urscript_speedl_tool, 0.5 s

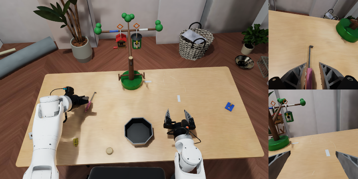R 200 865 469, -4 17 98, 99 15 2, 81. L -268 919 579, 41 66 62, 91 -35 -22, 20. Camera 974, -1 82 57, 100 1 0

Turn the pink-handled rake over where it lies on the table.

speedl(in_tool([0.000, 0.000, 0.000, 0.00, 0.00, 0.00]), a=5) # right
rq_move(0) # right
speedl(in_tool([0.000, -0.018, 0.019, -0.04, -0.10, -0.03]), a=5) # left
rq_move(195) # left
